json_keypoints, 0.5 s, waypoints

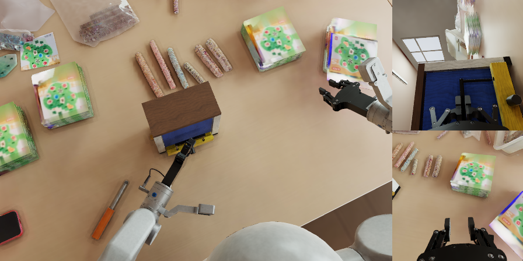R 388 -388 195, 77 30 -56, 37 -93 0, 29. L 385 -7 106, 66 -75 1, 3 1 -100, 6. Camera 130 64 1126, 27 -9 -96, -32 -95 0
{"right": {"points": [295.5, -424.9, 261.4, 379.3, -365.7, 194.5, 397.2, -411.0, 194.6]}, "left": {"points": [305.5, 82.4, 105.3, 385.4, -7.2, 92.9, 384.7, -7.6, 119.3]}}

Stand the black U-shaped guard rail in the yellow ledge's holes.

{"right": {"points": [295.4, -424.9, 261.2, 379.2, -365.5, 194.6, 397.2, -411.0, 194.6]}, "left": {"points": [305.1, 81.5, 97.2, 385.0, -8.1, 87.8, 384.6, -8.4, 107.8]}}
